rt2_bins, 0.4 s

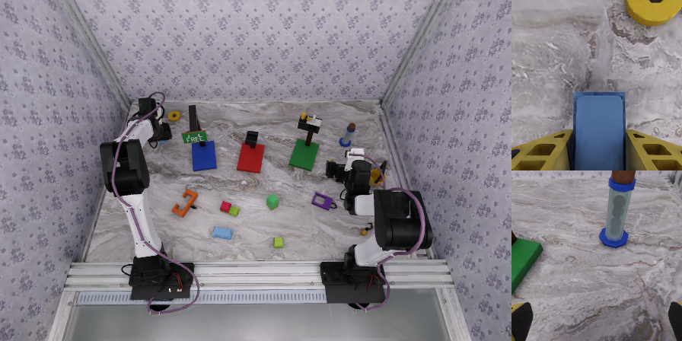R 379 -331 70, 89 -9 -45, -8 -100 4, 93. L 534 384 42, 49 11 -87, 22 -98 0, 31. Camera -169 -1 957, 50 0 -86, 0 -100 -1

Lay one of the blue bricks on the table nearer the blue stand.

0 128 128 128 128 128 128 0 109 116 131 125 123 104 201
